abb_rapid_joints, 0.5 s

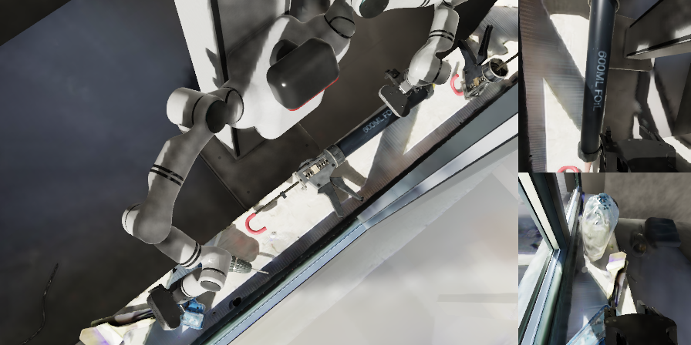R joints 35 52 -153 -82 -116 -75 303, 218 -595 125, -16 -57 -80, -99 9 13, 49. L joints -25 -67 125 117 109 102 210, 138 342 116, -25 20 -95, -97 -8 24, 63. Camera 373 -369 1495, -19 15 -97, 62 78 0
T_ROB_R: MoveAbsJ [35.0,52.2,-153.2,-81.6,-116.3,-75.0,303.5], vmax, fine, tool0;
T_ROB_R: g_MoveTo 48.7;
T_ROB_L: MoveAbsJ [-24.8,-67.4,125.1,117.3,108.7,101.8,210.2], vmax, fine, tool0;
T_ROB_L: g_MoveTo 62.6;

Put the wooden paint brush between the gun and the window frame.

T_ROB_R: MoveAbsJ [32.2,56.3,-151.9,-74.5,-122.7,-73.7,301.7], vmax, fine, tool0;
T_ROB_R: g_MoveTo 49.3;
T_ROB_L: MoveAbsJ [-24.8,-67.3,125.1,117.2,109.0,101.4,210.2], vmax, fine, tool0;
T_ROB_L: g_MoveTo 64.2;
